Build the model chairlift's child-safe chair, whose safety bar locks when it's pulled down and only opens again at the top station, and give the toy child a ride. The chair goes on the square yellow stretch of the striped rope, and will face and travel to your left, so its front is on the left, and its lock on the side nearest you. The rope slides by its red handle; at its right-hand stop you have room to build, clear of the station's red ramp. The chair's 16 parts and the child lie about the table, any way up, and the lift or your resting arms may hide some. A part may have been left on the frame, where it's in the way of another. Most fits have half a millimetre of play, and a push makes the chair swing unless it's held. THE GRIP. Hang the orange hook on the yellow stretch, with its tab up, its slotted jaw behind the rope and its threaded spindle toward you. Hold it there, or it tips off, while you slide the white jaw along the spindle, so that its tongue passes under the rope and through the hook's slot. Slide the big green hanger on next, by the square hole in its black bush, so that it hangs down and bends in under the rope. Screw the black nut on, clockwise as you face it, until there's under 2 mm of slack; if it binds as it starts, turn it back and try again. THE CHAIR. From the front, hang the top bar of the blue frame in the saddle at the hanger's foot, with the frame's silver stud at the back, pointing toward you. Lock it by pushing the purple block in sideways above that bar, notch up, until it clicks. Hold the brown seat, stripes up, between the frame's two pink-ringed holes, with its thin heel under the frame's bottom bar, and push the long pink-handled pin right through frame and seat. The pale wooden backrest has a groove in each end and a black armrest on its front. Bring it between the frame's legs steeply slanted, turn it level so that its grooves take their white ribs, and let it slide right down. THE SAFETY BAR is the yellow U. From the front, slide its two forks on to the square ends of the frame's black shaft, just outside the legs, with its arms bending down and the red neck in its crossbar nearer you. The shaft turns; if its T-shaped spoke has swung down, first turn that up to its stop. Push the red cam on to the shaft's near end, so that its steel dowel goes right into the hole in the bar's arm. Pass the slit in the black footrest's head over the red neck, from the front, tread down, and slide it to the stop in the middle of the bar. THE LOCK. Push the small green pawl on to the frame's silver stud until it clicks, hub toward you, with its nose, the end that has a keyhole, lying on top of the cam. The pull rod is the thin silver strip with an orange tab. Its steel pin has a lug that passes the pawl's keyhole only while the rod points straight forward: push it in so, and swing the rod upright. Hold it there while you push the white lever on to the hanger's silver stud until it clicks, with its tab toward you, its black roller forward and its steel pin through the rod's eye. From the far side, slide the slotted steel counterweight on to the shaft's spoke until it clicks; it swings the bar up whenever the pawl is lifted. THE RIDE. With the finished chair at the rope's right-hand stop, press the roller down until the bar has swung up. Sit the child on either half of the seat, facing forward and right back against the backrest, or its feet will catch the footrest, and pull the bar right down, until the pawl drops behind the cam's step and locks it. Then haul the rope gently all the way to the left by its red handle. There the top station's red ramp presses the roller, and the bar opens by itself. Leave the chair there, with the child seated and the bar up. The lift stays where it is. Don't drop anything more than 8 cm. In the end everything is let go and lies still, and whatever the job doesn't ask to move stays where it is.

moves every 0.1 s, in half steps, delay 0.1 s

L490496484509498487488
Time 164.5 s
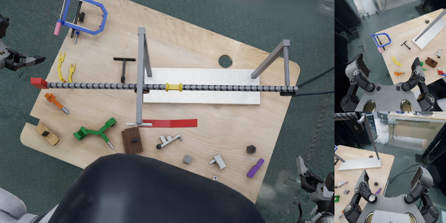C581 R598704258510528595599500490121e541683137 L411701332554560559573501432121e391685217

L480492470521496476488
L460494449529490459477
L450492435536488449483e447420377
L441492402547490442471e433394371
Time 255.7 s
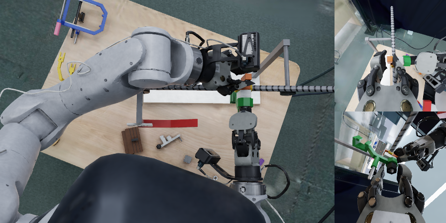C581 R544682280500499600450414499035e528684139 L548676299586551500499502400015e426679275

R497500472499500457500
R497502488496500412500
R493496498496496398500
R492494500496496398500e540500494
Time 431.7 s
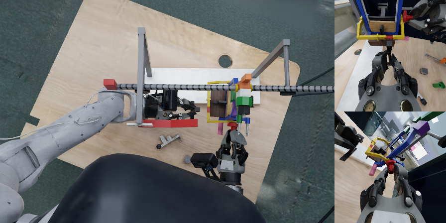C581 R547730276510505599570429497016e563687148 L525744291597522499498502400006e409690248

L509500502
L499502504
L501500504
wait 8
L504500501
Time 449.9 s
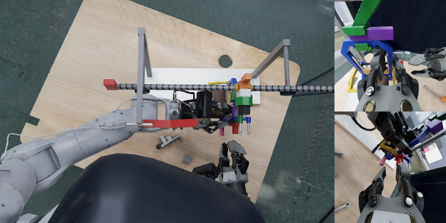C581 R540736265491538592565433535028e575679145 L549721284600501498498502400015e420692249

R413536475428470494500
R411536478430472494500
R407536475433472495500
R404540473433474497500
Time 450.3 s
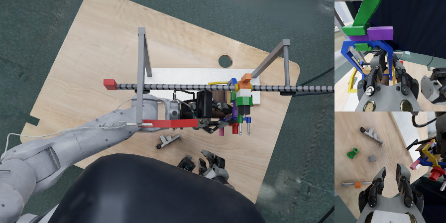C581 R523747256479582553549462578028e572685154 L549721284600501498498502400015e420692249

R413536477444478498500
R421534482452482498500
R440528485463486499500e461532580
R452520490471490501500e486518574
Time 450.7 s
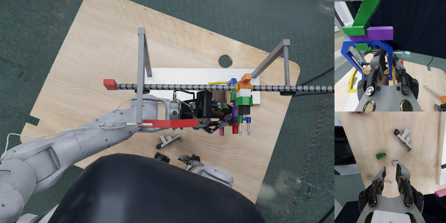C581 R508755249475595516537494593028e561696168 L549721284600501498498502400015e420692249

R481510499487494497500
R491502504
hold
hold
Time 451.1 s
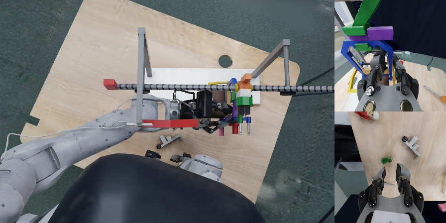C581 R506756249476596510534499594028e560697175 L549721284600501498498502400015e420692249

hold
R491518498498498501500
R487536497498496501500
R485544498
R485542498498496501500e514498523
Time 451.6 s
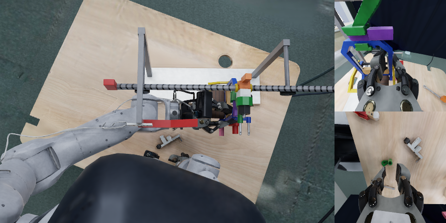C581 R504762249475596509533499594028e560697176 L549721284600501498498502400015e420692249

R487536499e519498526
R499532502
R502518499499500498473
R499506498499500498473
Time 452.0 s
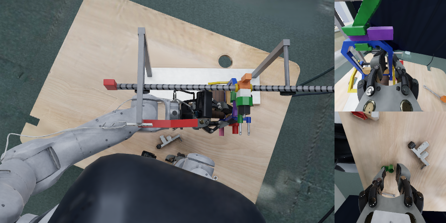C581 R502768249475597508532500595017e561697179 L549721284600501498498502400015e420692249

R498500501500500500484
R498500501500500500487
R498500501500500500487
R498500501500500500487
R500490500
R500482500
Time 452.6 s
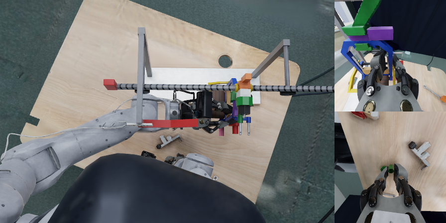C581 R502767249476597508531500595014e561697179 L549721284600501498498502400015e420692249

R498462501
R500448500
R498464501e519496508
R498488501e517496508
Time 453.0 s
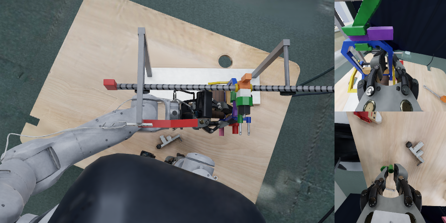C581 R501760249475597508532500595014e561697179 L549721284600501498498502400015e420692249

R504500501
hold
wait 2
R511494501504510509490
R520488505511518520490
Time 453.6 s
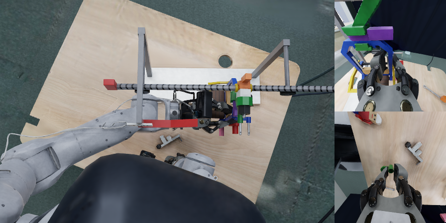C581 R502759250473596511534499594014e565696177 L549721284600501498498502400015e420692249

R542482503516530529490
R552476503519538534490
R565474504521546540490
R568472501522548546490
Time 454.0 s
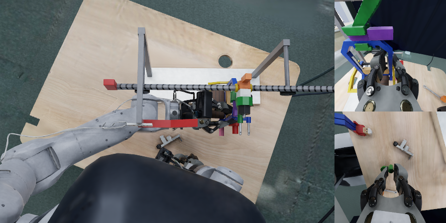C581 R509753254454582534558498582014e574688163 L549721284600501498498502400015e420692249

R574474499522550546490
R572476498522550546490
R569476496522550546490e517446438
R569478496522550546490e501460450
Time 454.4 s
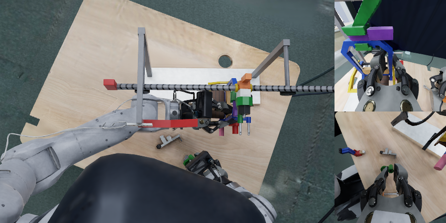C581 R522744256447553567582511557014e579678148 L549721284600501498498502400015e420692249

R567478497522548546490
R566478501523550548490
R563476504523550550490
R561474505523550550490
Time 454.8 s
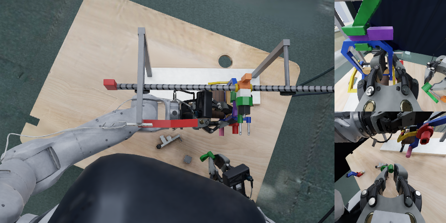C581 R535737258462521590589533530014e574675141 L549721284600501498498502400015e420692249

R562474507523552550490
R562472507524552552490
R558472508525550549490
R556472508524546545490
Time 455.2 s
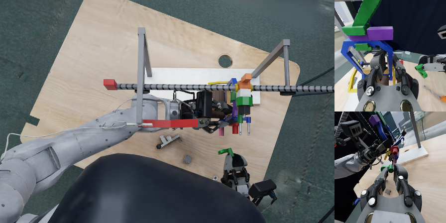C581 R548731259494495600579561508014e562680139 L549721284600501498498502400015e420692249

R549476514521540540490
R543478522517534535490
R525486531511520520490
R510492537506510509490
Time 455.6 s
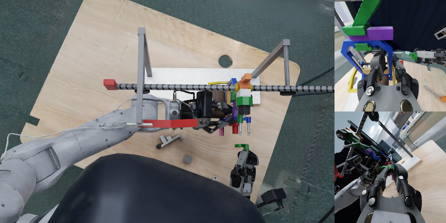C581 R556727263519485597564577500014e552685141 L549721284600501498498502400015e420692249

R505498526
R501500510
hold
hold
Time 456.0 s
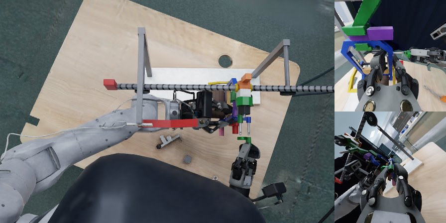C581 R557726266521484596563578500014e551687143 L549721284600501498498502400015e420692249

hold
R500502500494498502490
R502500501489498505490
R504496501492500502490
R503494503
R501498504
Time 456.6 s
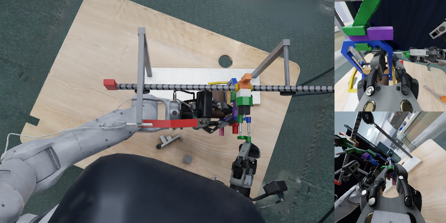C581 R557727267520490597561579496014e551686142 L549721284600501498498502400015e420692249

R501498504
R502498506
R502498506
R502498506
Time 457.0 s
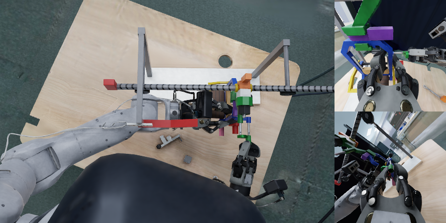C581 R557726268520489597562579496014e551686142 L549721284600501499499502400015e420692249

R500500506
R500500508
R501500510
R500500508
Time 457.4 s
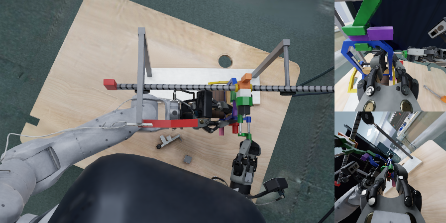C581 R557726269521489597562579496014e551687143 L549721284600501499499502400015e420692249

hold
hold
hold
R500502506
R500502515
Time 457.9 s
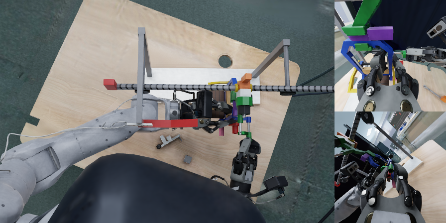C581 R557726270520489597562579496014e551688144 L549721284600501499498502400015e420692249

R499500519502500499490
R501502518
R500502516
R500502516
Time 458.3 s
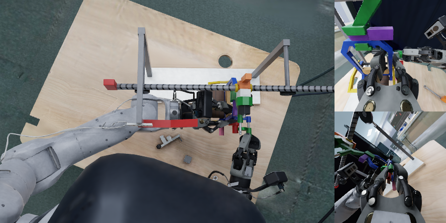C581 R557726273521488597562579497014e550689146 L549721285600501499499502400015e420692249

R499500513
R500502515499500498490 L501502496
R500502516 L501502496
R500502515 L501500496
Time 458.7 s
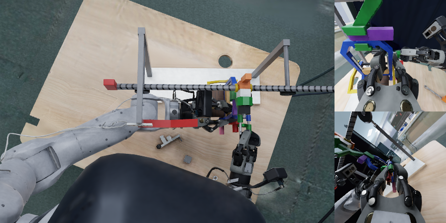C581 R557726276521488597562578497014e550690148 L549721285600501499499502400015e420692249

R500502506
hold
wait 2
R500500500500500485490 L500500500500500500514
R501500502499500471490 L500500500500500500512
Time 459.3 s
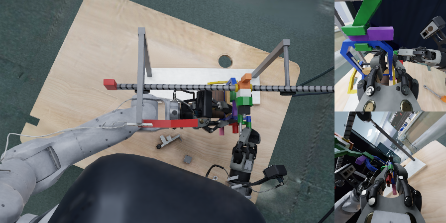C581 R557726277520487597565576497014e550691149 L549721284600501498498502400016e420692249

R501502502497500466490 L500500500500500500510
R502500501497500466490
R502500499497498480514
R502500499498498494512
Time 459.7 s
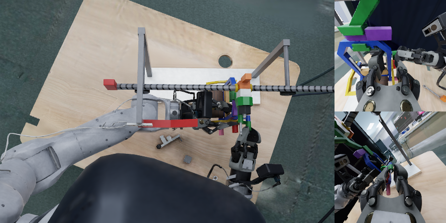C581 R557726277517485597580560495015e551691150 L549721284600501498498502400025e420692249

R502500499500500500509
hold
hold
R502496499
